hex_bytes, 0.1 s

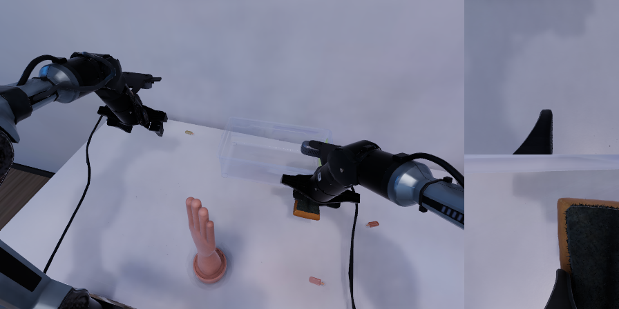R 179 495 313, -5 95 30, 97 13 -23, 47. L -228 427 479, 5 94 34, 99 0 -15, 81. Camera 603, 0 74 67, 100 0 0

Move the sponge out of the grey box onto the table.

7778358717F97F880591F800800800800800800319
